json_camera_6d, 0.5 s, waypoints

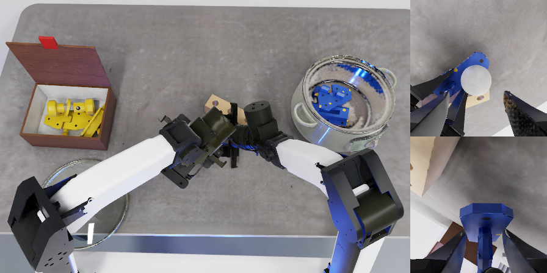R 16 -7 916, -71 -7 70, 0 100 9, 36. L -24 3 813, -1 -10 99, -77 -64 -7, 54. Camera 882, 1 -41 -91
{"right": {"position": [0.016, -0.007, 0.916], "rotation": [0.705, -0.065, 0.706, -0.004, 0.995, 0.095], "gripper": 0.036}, "left": {"position": [-0.024, 0.003, 0.813], "rotation": [-0.644, 0.762, 0.073, -0.765, -0.640, -0.069], "gripper": 0.054}}

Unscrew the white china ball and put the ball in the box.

{"right": {"position": [0.017, -0.007, 0.917], "rotation": [0.705, -0.065, 0.706, -0.004, 0.995, 0.095], "gripper": 0.000}, "left": {"position": [-0.024, -0.003, 0.862], "rotation": [-0.598, 0.798, 0.069, -0.801, -0.597, -0.042], "gripper": 0.054}}
